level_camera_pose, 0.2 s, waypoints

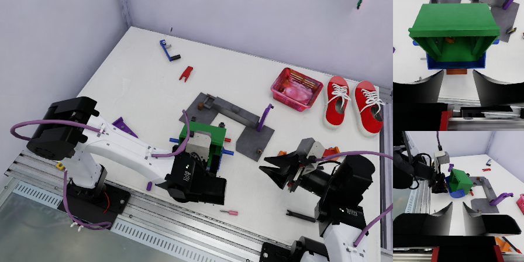R 187 627 292, -82 9 56, 56 -2 83, 26. L 5 731 326, 21 62 76, 97 -1 -25, 78. Camera 800, 1 85 53, 100 -1 0
R547657323418509556556498583026 L501683331521562576597499475078

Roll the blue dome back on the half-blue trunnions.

R547657323418509556557498582026 L501683332521562576597499475038
